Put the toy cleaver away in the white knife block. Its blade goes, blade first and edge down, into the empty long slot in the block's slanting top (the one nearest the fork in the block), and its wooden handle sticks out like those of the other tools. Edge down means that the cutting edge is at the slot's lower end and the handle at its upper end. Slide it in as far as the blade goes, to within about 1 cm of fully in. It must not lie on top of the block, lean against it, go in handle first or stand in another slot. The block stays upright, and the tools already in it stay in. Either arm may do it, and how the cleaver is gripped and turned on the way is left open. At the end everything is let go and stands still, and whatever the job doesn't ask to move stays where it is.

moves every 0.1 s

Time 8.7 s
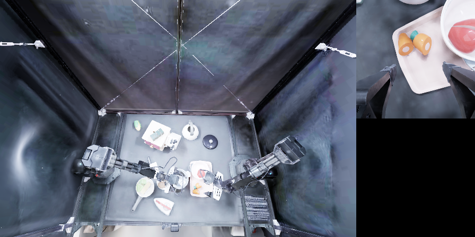C564 R546768269446584502538522590067 L513760272588541477527496596067

R498493497498502499500 L495495504503500501482
R496487494496505499500 L491491508506500502482
R485471494494510498500 L481482516512501505490
R477459495492513497500 L473474523516503506500
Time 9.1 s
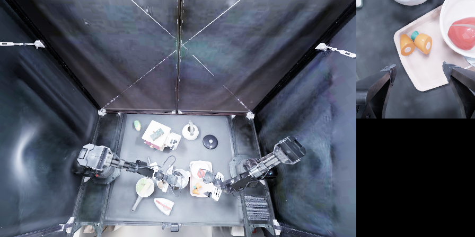C564 R546765268449586503543523587067 L509759274585548479529490595051

R470455509494516496500 L464478529520505510500
R466457521496517494500 L460484533522506512500
R464461534498517493500 L458493533522509515500
R463464541499515493500 L459498532520510516500
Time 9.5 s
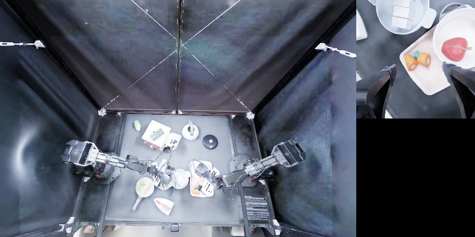C564 R535752277460591510563520575067 L494753285574567488544467584051

R464466547499514494500 L459504530516510518500
R465469550499512495500 L460508529514510518500
R465470552499511496500 L461512528513512518500
R465470553498510497500 L462513527512513519500
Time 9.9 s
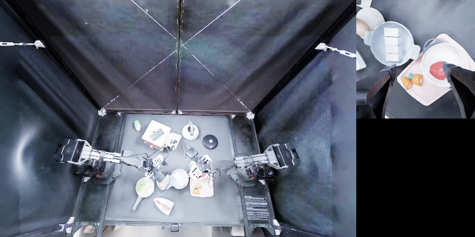C564 R525744296470594515575513565067 L481756295555583493564464568051

R466471554497508498500 L462515526509514520500
R467472555497507499500 L462516526508515520500
R468472555497506501500 L462516525506514520500
R469472555496506502500 L462517524504514520500
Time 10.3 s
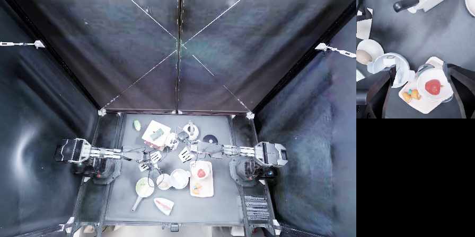C564 R516739313476596514580511559067 L471761303534594495582473551051

R472473551497504504500 L465517521502514519500
R475474546497503505500 L467517519501512519500
R479476536498502505500 L472514515500509516500
R482477529498501505500 L478510513499508512500
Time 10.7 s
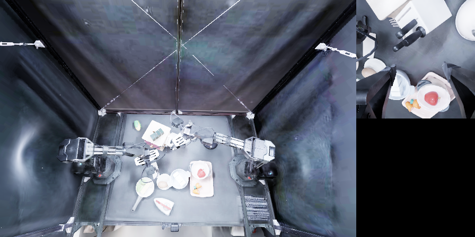C564 R508734331476596511582514555067 L460766310510599494594493534051

R487480520499500505500 L486507510499506508500
R490481514500500505500 L490505507499503506500
R493483506500500505500 L495503503499501504500
R495485502500500505500 L498502502
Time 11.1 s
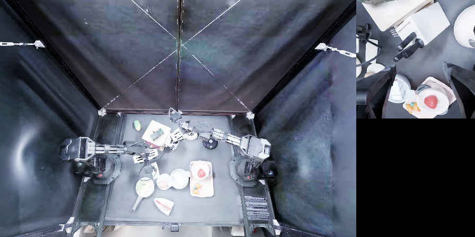C564 R506733336475596510582516554067 L457768312504600493595499530051

R496485500501500505500
R496486500501500504500
R496485500501500504500 L502499502
R497485500501500504500
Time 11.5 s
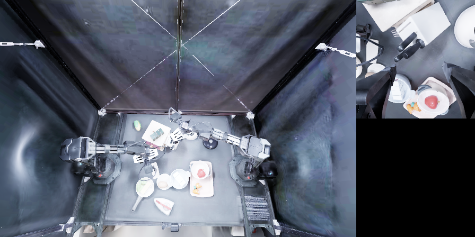C564 R505733336475596510582516554067 L457768312503600492595500530051

R497485500501500504500 L502499501
R497485500501500504500
R497485500501500504500 L502499500
R496485499501500504500
R497485500501500504500 L502499501
R498488499501500504500 L502499501
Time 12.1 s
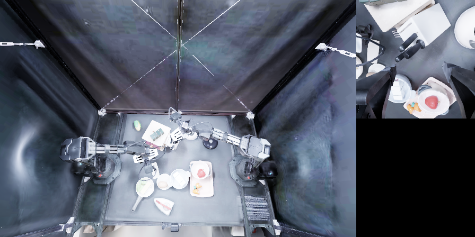C564 R505732336474596510582516554067 L457768312503600492595500530051

R498488499501500504500 L502499500
R498489499501500503500 L502499500
R499489498 L502499500
R499489499 L502499501
R499489498
R498489498500500503500 L502499501
R498489498500500503500
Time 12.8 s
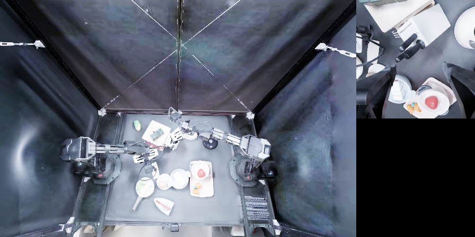C564 R505732336474596510582516554067 L457768312503600492595500530051

R498489498500500503500
R498488499501500503500
R498489499501500503500 L502499501
R498488499501500504500
R498489499500500504500
R498489499500500503500
R499489499
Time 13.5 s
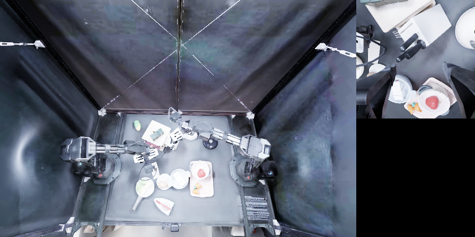C564 R505732336474596510582517554067 L457768313503600492595500531051

R499489499
R499490500501500503500
R499489500501500503500
R499490499
R499490499
R499490499 L500506499
R499490499 L500511500
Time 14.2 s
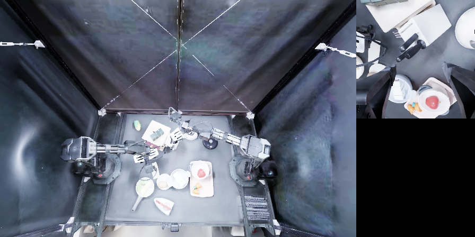C564 R505732336474596510582517554067 L458769313503600492595500531051

R499491499 L499513500
R499491499 L497513499
R499491499 L496512499
R499491499 L495512499
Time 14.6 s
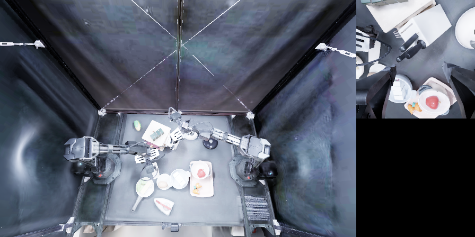C564 R505732336474596510582517554067 L458772313504600492595499531051

R500491499 L495511499
R500491499 L495511498
R499491499 L495511499
R500491499 L495508499
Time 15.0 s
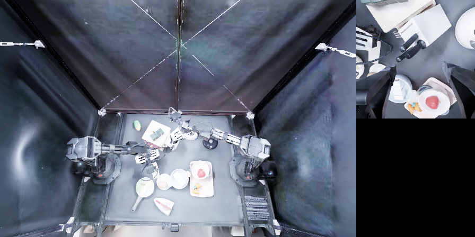C564 R505732336474596510582517554067 L458775313504600492595499531051

R499491500 L495505498
R499491499 L495503499
R500492499 L494503499
R500492499 L495503499
R500492499 L495502499
R500492499 L495503499
R500492499 L495503499
R499491499 L495502499
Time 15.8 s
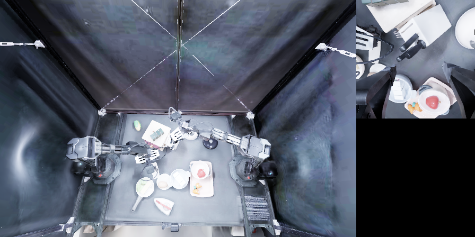C564 R505731336473596510582517554067 L458775313504600492595499531051

R500493499 L495502499
R500496499 L495502498
R500497499 L495502499
R499497500 L495502499
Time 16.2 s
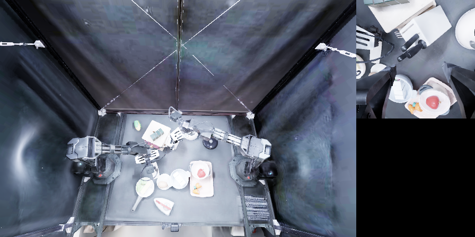C564 R505730336473596510582518554067 L458776313503600492595499531051

R499497499 L496502499
R499497500 L497502500
R500498499 L497501499
R500498499 L498501499
R500498499 L498501500
R500497499 L497501499
R499497499 L497502500
R500498499 L497502500
L497502499
L497502499
L497502499
L497501500
hold
L497501499
L497501499500500500460
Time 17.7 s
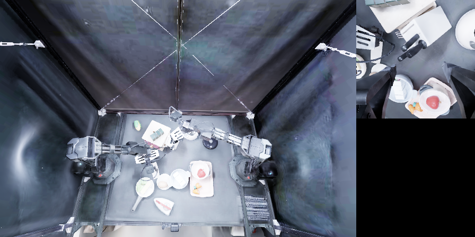C564 R505729336472595511582518554067 L458776313504600492595499531044

L498501499500500500460
L498501499500500501463
L498501499499500501481
L498501499499500501488
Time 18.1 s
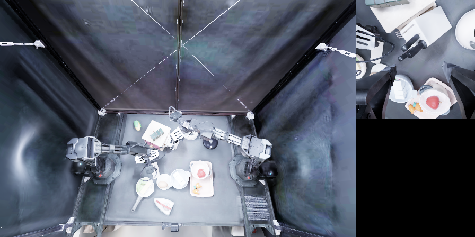C564 R505729336472595511582518554067 L458776313504600492595498530013

L498501499500500501488
L497502499500500501488
L498501499
L498501499
L493499500
L487497500
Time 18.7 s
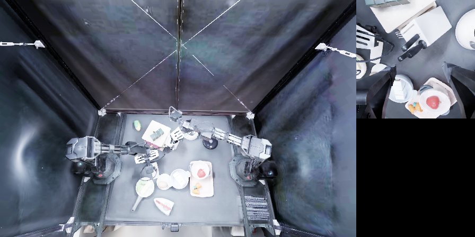C564 R505729336472595511582518554067 L457776313504600492595498530013

L482495502500494501490
L480494503500488500490
L483493502500478499490
L486494502501471499490
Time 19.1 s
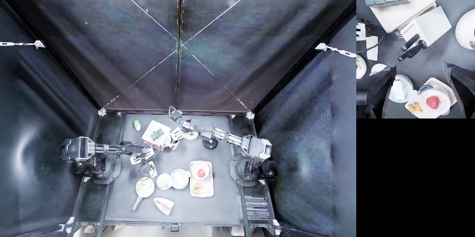C564 R505729336472595511582518554067 L449775313504600492588500548013

L492497502501467499490
L496499502501466499490
L500501501500471499490
L502502501500477499490
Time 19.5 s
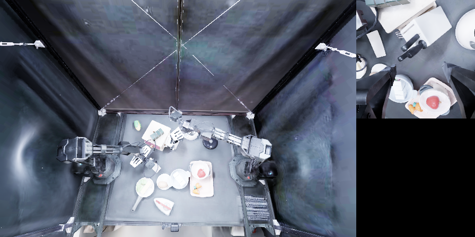C564 R505729336472595511582518554067 L446775313506600494565500576013

L503503501501485499490
L501505501501491500490
L501504501500496500490
L502502500
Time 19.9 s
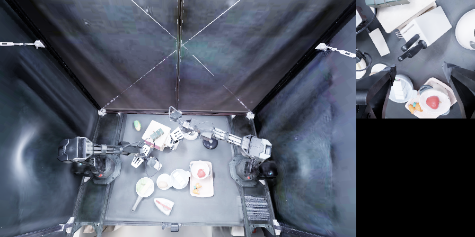C564 R505729336472595511582518554067 L446776313508600496554500584013

hold
hold
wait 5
L501501500500500500524
L501501500500500500524
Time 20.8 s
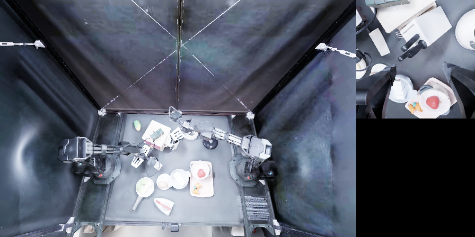C564 R505729336472595511582518554067 L446776313508600495554500584024

L501501500500500500518
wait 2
L502501500
hold
L501500500497500494500
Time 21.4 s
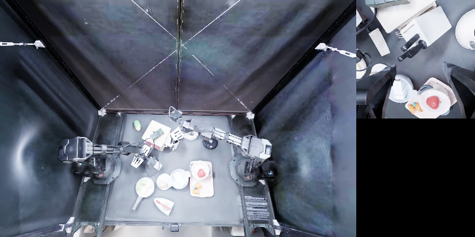C564 R505729336472595511582518554067 L446776313509599495554500584034

L502498500493500488500
L503497500489499480500
L504496500486498475500
L504497500485497474500
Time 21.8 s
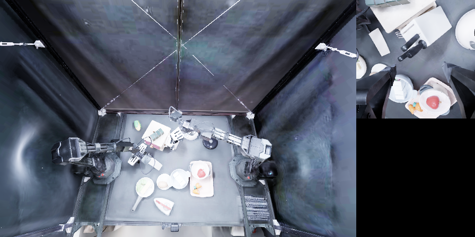C564 R505729336472595511582518554067 L445776314531593481558498581034

L504498500485496476500
L504499499487495480500
L503501499488495484500
L502502497491497490500
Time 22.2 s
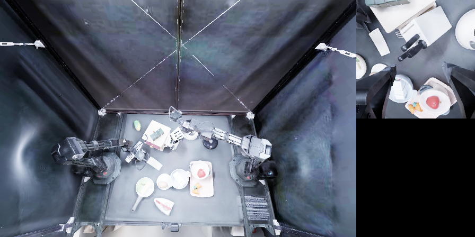C564 R505729336472595511582518554067 L445777315552580470556495583034

L501503497493497495500
L500503497496498498500
L499503497497499500500
L498503497
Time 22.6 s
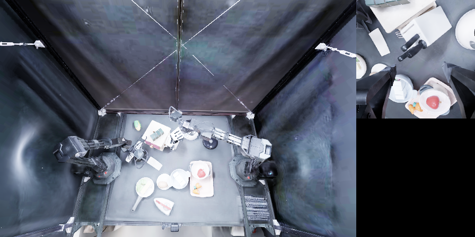C564 R505729336472595511582518554067 L445777315556577469554495584034

L498503497
L497504497
L498503497
L498503497
L498504497
L497504497
L497504497
L498503497
L498503497
L497504496
L497504497
L497504497498500502465
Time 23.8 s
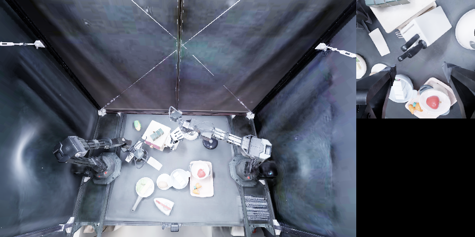C564 R505729336472595511582518554067 L446777315556576469554495584028

L497505496498501502465
L497504496499501502479
L497504495499501502486
L497505495498501502486
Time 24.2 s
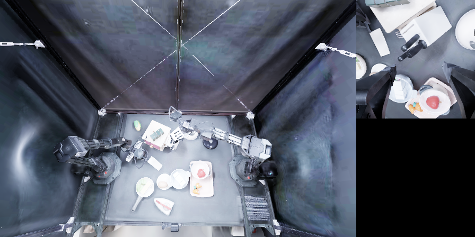C564 R505729336472595511582518554067 L446777315557576469553495584014

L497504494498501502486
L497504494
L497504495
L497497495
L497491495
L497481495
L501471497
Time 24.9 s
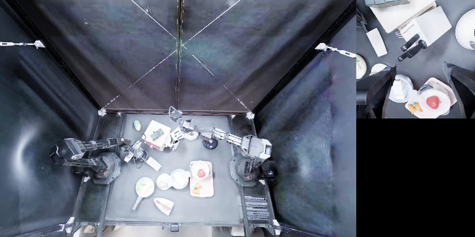C564 R505729336472595511582518554067 L444773314554577468553499585014

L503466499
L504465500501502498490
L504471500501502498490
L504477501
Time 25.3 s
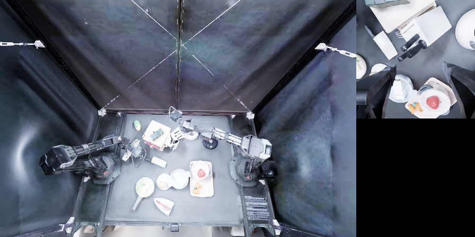C564 R505729336472595511582518554067 L444764314555577468553498585000

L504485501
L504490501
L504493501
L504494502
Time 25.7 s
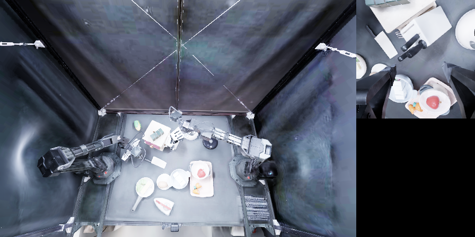C564 R505729336472595511582518554067 L443762314554577467554498584000

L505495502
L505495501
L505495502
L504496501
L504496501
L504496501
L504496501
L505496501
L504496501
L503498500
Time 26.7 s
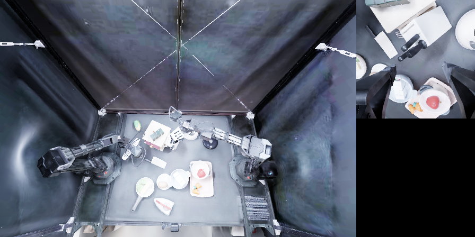C564 R505729336472595511582518554067 L444761314555577468554497584000

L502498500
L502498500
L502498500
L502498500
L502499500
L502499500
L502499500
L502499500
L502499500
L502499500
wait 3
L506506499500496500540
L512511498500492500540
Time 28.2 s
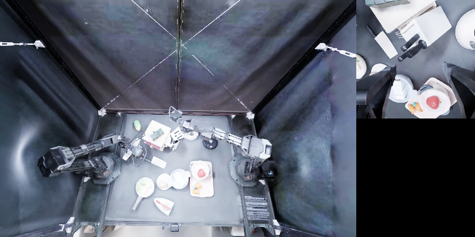C564 R505729336472595511582518554067 L445761314556577468553497585010

L514521496500490501531
L511527495499490501512
L506522496499492502500
L501521497499495502500
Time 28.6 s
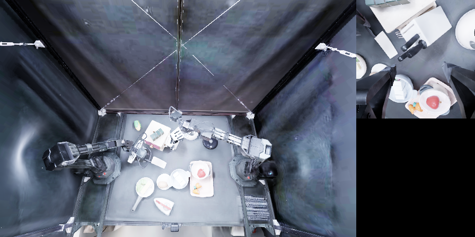C564 R505729336472595511582518554067 L451767313560576476542496591041

L499521497
L498520497
L497514496500499501500
L496513496
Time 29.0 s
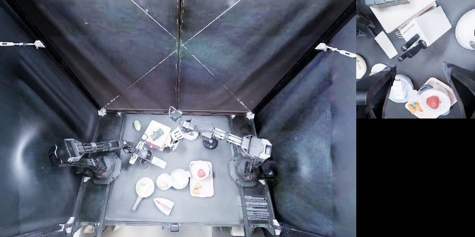C564 R505729336472595511582518554067 L452772313560576477540496591041

L495512497
L494513497
L494512497
L494512497
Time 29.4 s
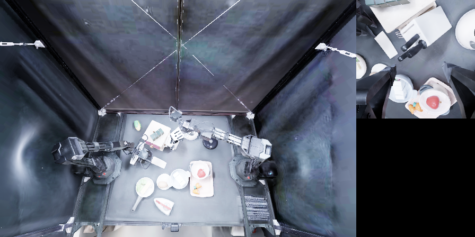C564 R505729336472595511582518554067 L452775313560577477540496591041

L495511496
L495509497
L494506497
L494505497
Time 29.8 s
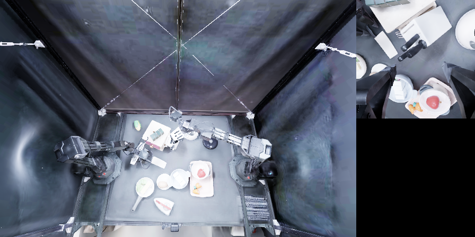C564 R505729336472595511582518554067 L452777313561576478540495592041

L493505495
L493505496
L492505496
L493505496
L493505496
L493505496
L492505496
L492505496
L492505496
L493505496
L493505496
L493502496
L492501496
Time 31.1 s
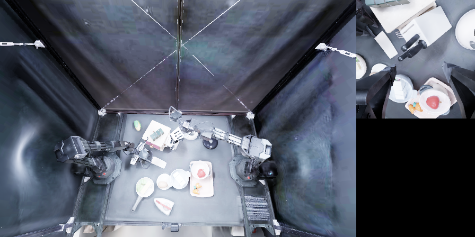C564 R505729336472595511582518554067 L452777313560576477540496592041

L493500497
L495501496
L495501497
L495501497
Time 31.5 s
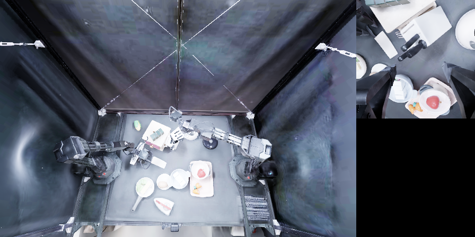C564 R505729336472595511582518554067 L451777313560577477540496592041

L495501497
L495501497
L495501497
L496501498
L497501498
L498501499
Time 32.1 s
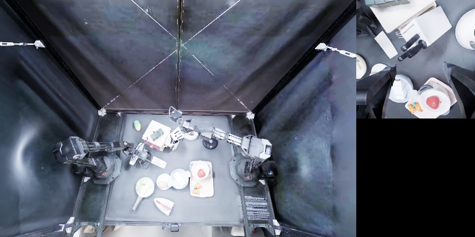C564 R505729336472595511582518554067 L451777313559577477541496591041

hold
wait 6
L499501500499500500460
L500500500500500500460
L500501500500500500473
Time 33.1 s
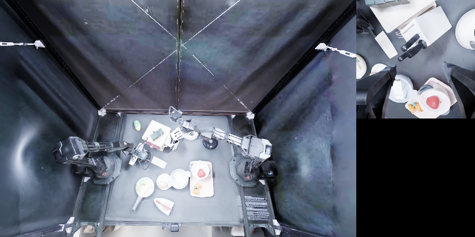C564 R505729336472595511582518554067 L451777312560577476541497591014

L501500500500500500486
L500501500500500500486
L500500500500500500486
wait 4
L500497500
L501493501
L501485501
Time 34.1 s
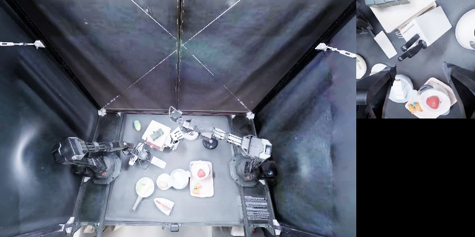C564 R505729336472595511582518554067 L450776312559577476540498592014

L503478501
L504475502
L506476504502501498490
L506482504502501498490
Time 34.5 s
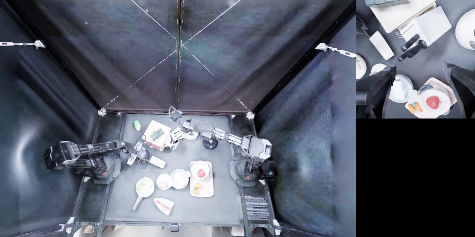C564 R505729336472595511582518554067 L449770311558578476539499592014

L507486504502501498490
L506491504
L507492503502501498490
L507493504502501497490
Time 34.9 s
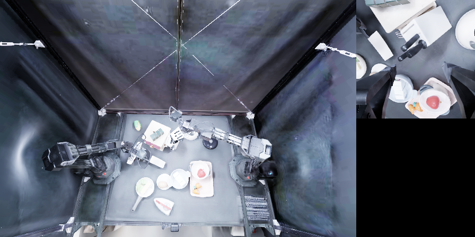C564 R505729336472595511582518554067 L449768312558578476540499592014

L507493503501500497490
L507494503
L506495503
L507494504
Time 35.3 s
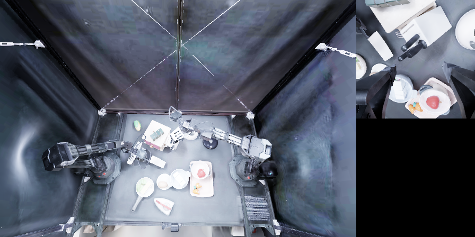C564 R505729336472595511582518554067 L449768312558577476540499592014

L506495503
L506495503
L506495503
L506494503
L506494504
L506495503
L506495504
L506494504
L506495504
L506495504
L505489502499497498490
L504482501496493498490
L503471498491486498490
L502463497487480498490
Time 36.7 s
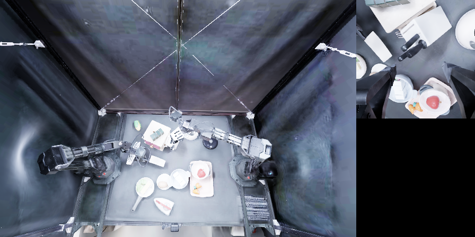C564 R505729336472595511582518554067 L448763310561575476528508596014

L500458497484476497490
L500455497483475497490
L500456497481474498490
L502455498481474498490
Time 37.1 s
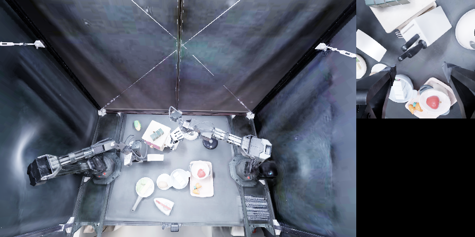C564 R505729336472595511582518554067 L446752306568570479499529596014

L504457501481475498490
L505458502480474498490
L508460505479473498490
L510461506478473498490
